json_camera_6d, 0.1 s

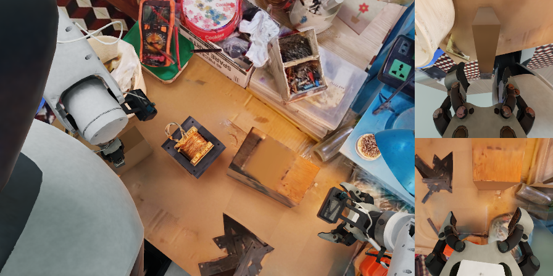R 283 166 961, -50 -10 86, 49 -85 19, 121. L -218 25 928, -12 29 95, 61 78 -16, 77. Camera 1099, 0 -21 -98
{"right": {"position": [0.283, 0.166, 0.961], "rotation": [-0.713, -0.519, -0.472, 0.494, -0.849, 0.187], "gripper": 0.121}, "left": {"position": [-0.218, 0.025, 0.928], "rotation": [0.785, -0.559, 0.267, 0.609, 0.776, -0.163], "gripper": 0.077}}

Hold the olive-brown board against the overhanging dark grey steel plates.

{"right": {"position": [0.277, 0.163, 0.960], "rotation": [-0.732, -0.529, -0.429, 0.509, -0.844, 0.170], "gripper": 0.121}, "left": {"position": [-0.218, 0.026, 0.939], "rotation": [0.787, -0.561, 0.257, 0.608, 0.777, -0.162], "gripper": 0.070}}
